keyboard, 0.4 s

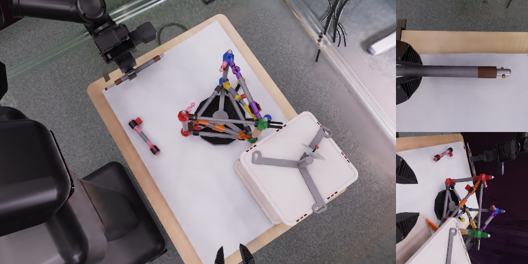R 81 830 -80, -11 45 88, 99 -1 12, 40. L -235 1048 476, 0 100 -1, 56 -1 -83, 16. Camera 1102, 0 97 25, 100 0 0

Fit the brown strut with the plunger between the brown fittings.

L> d37 r38 s17 k7 e2 l14 x16
